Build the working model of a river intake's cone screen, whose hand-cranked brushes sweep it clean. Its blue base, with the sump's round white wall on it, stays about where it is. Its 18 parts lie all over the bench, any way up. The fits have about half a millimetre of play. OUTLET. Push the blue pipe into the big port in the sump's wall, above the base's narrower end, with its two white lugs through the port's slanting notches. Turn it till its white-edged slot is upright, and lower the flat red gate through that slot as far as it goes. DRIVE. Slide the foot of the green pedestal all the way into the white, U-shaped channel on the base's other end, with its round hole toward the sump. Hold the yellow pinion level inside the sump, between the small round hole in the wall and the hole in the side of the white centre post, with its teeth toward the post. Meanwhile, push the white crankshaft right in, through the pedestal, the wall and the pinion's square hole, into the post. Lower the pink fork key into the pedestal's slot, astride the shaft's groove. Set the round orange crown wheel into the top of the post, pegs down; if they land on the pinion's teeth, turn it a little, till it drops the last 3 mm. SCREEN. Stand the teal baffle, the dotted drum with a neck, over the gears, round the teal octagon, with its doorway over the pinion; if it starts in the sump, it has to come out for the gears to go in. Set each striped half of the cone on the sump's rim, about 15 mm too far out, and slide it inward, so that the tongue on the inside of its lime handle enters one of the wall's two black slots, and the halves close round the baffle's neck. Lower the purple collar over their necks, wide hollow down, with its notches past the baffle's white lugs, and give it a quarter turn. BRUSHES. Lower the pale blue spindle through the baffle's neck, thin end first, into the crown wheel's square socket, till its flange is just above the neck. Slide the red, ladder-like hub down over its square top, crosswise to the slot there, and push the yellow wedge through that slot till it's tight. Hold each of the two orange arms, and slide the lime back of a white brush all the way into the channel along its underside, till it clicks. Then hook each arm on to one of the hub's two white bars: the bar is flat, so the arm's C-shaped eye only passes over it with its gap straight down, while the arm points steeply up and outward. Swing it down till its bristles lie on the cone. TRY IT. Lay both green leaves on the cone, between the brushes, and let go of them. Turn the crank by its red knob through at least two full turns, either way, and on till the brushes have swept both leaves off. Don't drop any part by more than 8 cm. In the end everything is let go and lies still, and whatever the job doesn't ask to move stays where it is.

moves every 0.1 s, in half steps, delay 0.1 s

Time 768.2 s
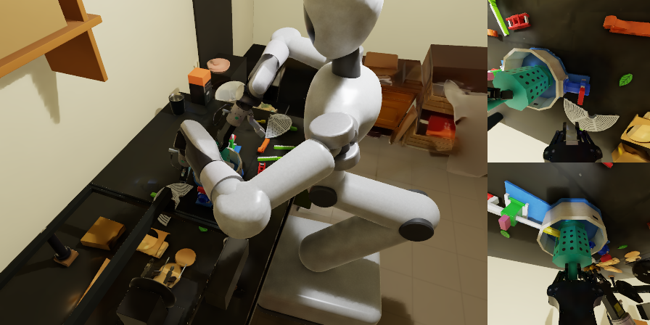C544 R473708485451586488524500403022e541635561 L445715454480593532480528406022e496642366

R500512500
R501514502
R499512502
R498512501
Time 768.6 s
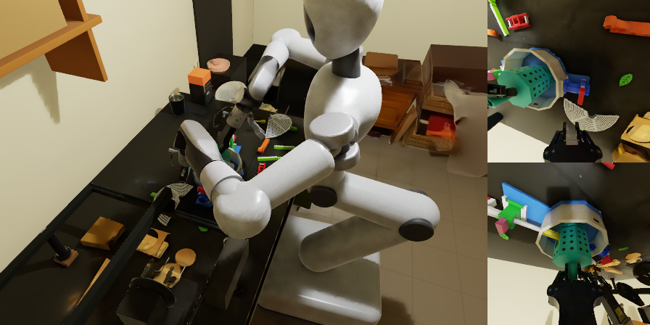C544 R473711485451586488524500403022e541636560 L445715454480593532480528406022e496642366

R500510500
R500510500
R500508500
R501508502
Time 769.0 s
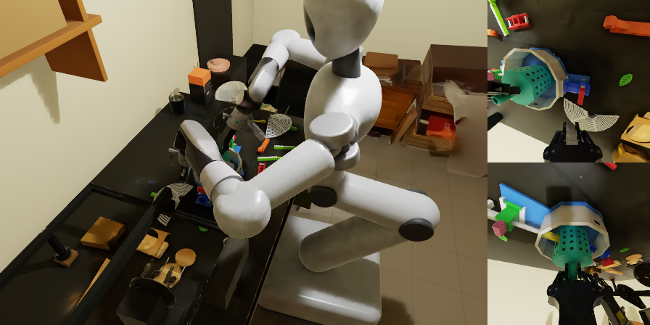C544 R473713485451586488524500403022e541637560 L445715454480593532480528406022e496642366

R501508502
R499508502
R499508502
R498506501
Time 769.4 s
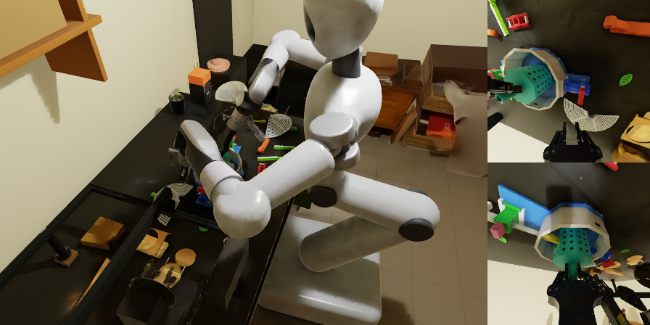C544 R473714485451586488524500403022e541637560 L445715454480593532480528406022e496642366

R500506500
R500506500
R500508500
R500508500
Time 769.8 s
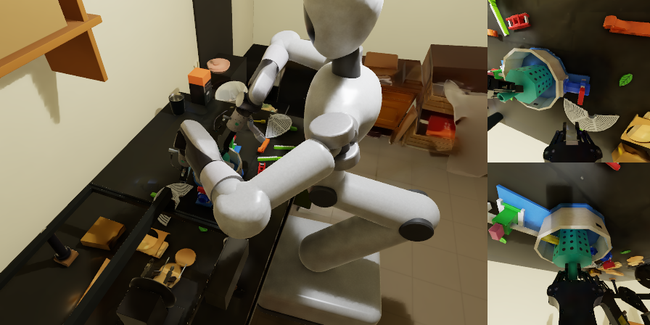C544 R472715485451586488524500403022e541638560 L445715454480593532480528406022e496642366

R500508500
R500508500
R502508499
R500500500
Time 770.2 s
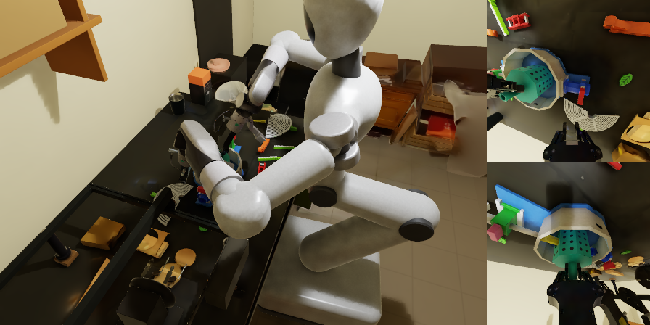C544 R472716485451586488524500403022e541638560 L445715454480593532480528406022e496642366

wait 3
R500500500500500500514
R500500500500500500512
R500500500500500500510
hold
hold
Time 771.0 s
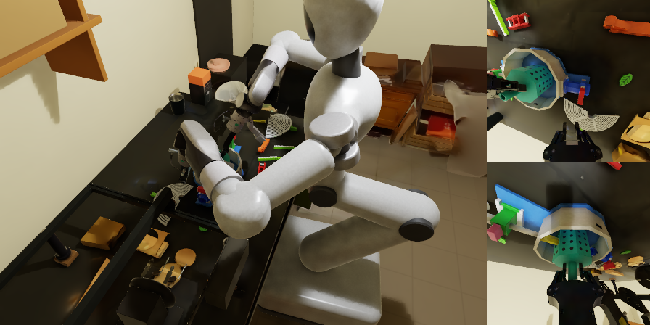C544 R472716485451586488524500403032e541638560 L445715454480593532480528406022e496642366

hold
R509486502 L484508501497502503505
R516472504 L468516499494504508505
R521456506 L449526503489508514500
R526450509 L435532500486512515500
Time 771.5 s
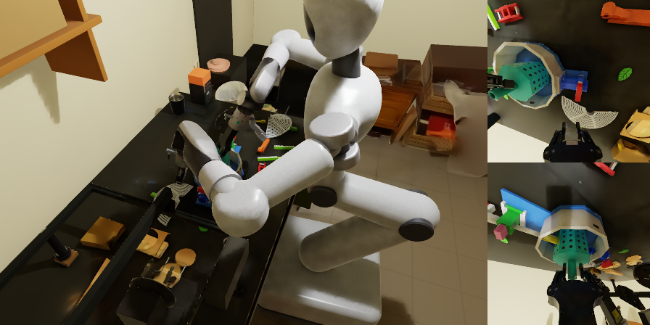C544 R475712485451587488524500403033e542636561 L439717454477593529477524406027e494643368

R519448515499494504500 L423538502482514518500
R510448520498488509500 L413542501482514522500
R493464527495484512500 L424540504485512519500e487526556
R483480528495482512500e547510532 L438534504486510515500e490524551
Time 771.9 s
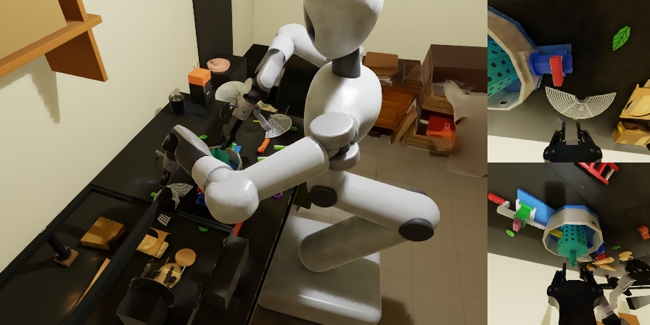C544 R478703488449585484530500405033e548633567 L422725453465592520465508407027e491645378

R477494534496482514500e546516530 L460528506490506509500
R474500531494480514500 L472520504493504506500
R473502537495480512500 L485512500
R473504537495480512500 L496504501
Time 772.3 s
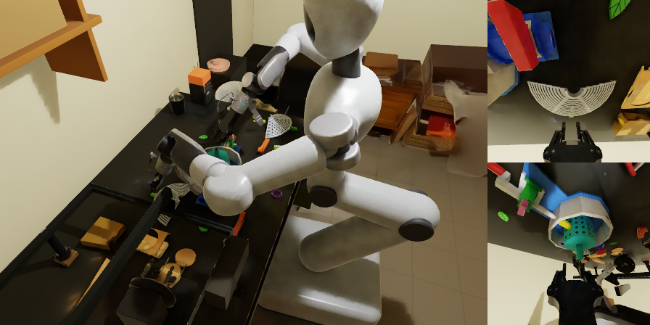C544 R473701492444578471545500411033e557634572 L414729453460590516461500408027e489648385

R472504540496480514500
R472504540496478514500
R470502540496478514500
R466500541494478516500
